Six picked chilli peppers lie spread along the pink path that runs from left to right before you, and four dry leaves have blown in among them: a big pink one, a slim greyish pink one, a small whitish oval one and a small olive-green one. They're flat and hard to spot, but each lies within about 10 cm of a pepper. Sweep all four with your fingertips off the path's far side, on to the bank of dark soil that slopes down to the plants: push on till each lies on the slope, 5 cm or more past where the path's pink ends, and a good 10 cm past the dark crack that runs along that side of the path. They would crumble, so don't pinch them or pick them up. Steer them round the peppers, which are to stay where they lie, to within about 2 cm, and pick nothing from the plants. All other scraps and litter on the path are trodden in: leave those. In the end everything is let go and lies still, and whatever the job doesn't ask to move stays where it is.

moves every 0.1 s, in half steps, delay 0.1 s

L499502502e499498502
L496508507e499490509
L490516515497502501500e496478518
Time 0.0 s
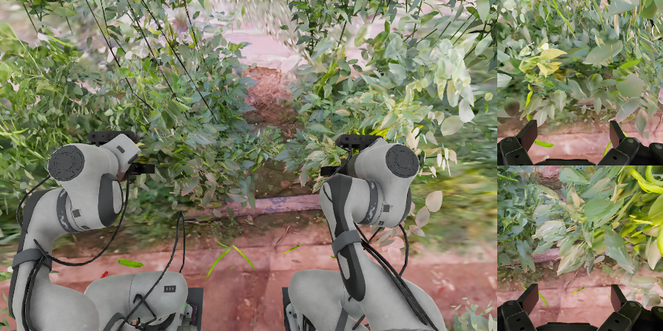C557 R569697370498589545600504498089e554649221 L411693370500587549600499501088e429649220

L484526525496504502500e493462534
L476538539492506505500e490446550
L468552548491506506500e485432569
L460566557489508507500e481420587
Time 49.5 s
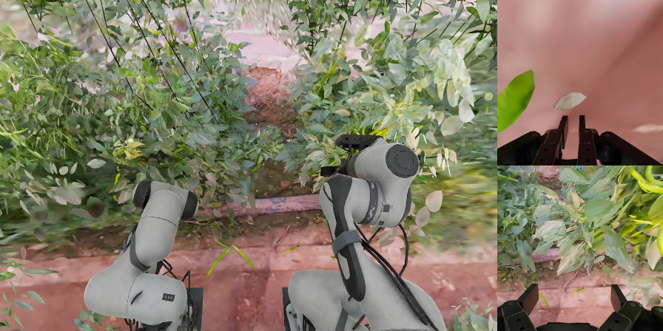C557 R569697370498589545600504498088e554649221 L358875324458585470556499417017e428725360

L501502503
L499502502
L499502502
L500502504
L501502503
hold
L502502504
L506502506
L510502511
L515502514
L518502516
L522502518
L527502521
L530502523
L535502524
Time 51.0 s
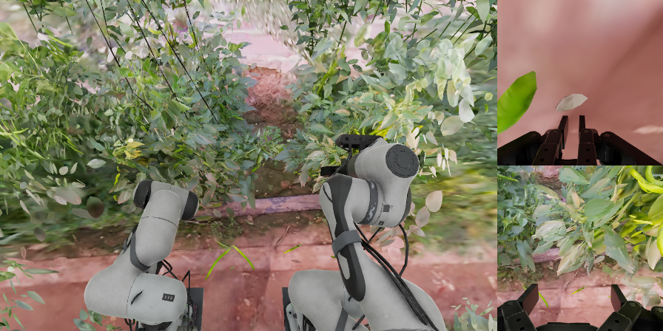C557 R569697370498589545600504498088e554649221 L358875325457585471556500417017e429725360

L537502523
L538502522
L539502520
L541502518
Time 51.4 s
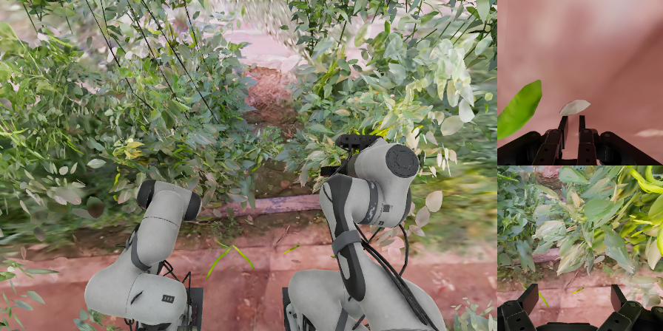C557 R569697370498589545600504498088e554649221 L359875327456585471556501417017e431725360

L542502519
L544502520
L546502521
L535498515
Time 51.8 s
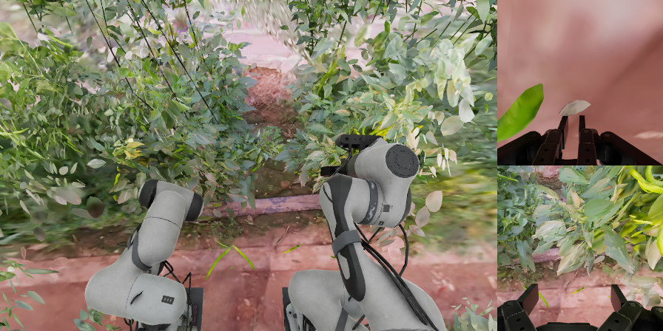C557 R569697370498589545600504498088e554649221 L360875328456585471556501417017e433725360

L525492506
L520498503
L514502500
L518502502
L520502503
L525502506
L528502508
L533502511
L535502515
L541502518
L544502520
L547502522
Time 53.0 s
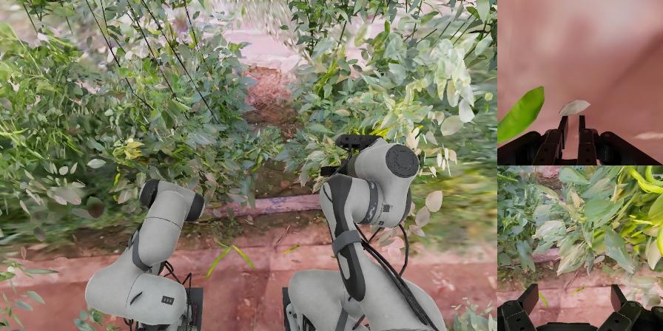C557 R569697370498589545600504498088e554649221 L361875328456585471556501417017e434725360

L551502525
L552502526
L556502528
L557502529
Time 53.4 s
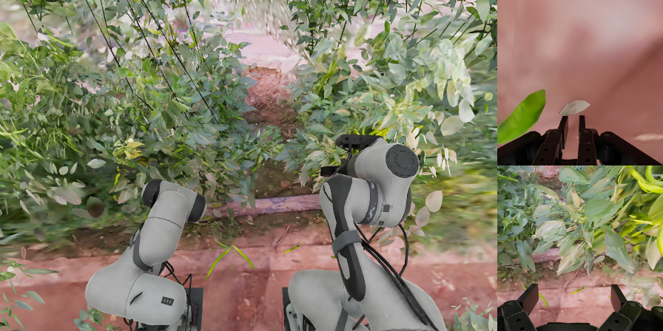C557 R569697370498589545600504498088e554649221 L362875329455585471556501417017e436725360

L559502530
L559502527
L559502527499498494500
L547498520499498494500
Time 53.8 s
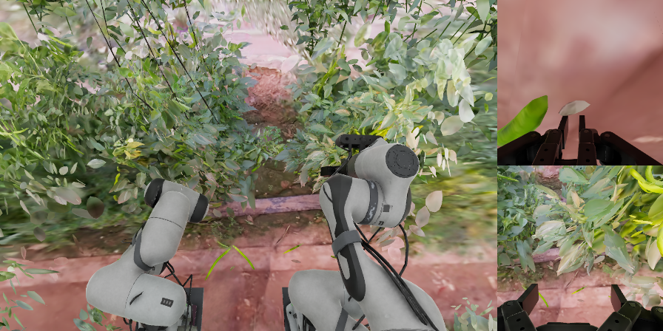C557 R569697370498589545600504498088e554649221 L364875330455585471556501417017e438724359

L536494511499498494500
L529498506499498494500
L522504502499498494500
L526502504499498494500
L529502506499498494500
L534502509
L538502512
L543502515
L545502519
L550502522
L555502525
L559502527
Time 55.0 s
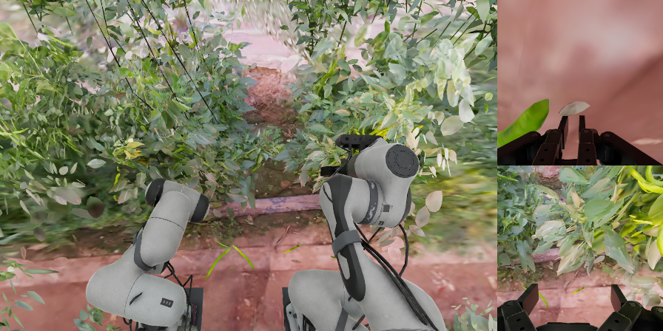C557 R569697370498589545600504498088e554649221 L364875331455585471556502417017e439724359

L562502529
L562502529499500494500
L564502530499500494500
L564504530499500494500
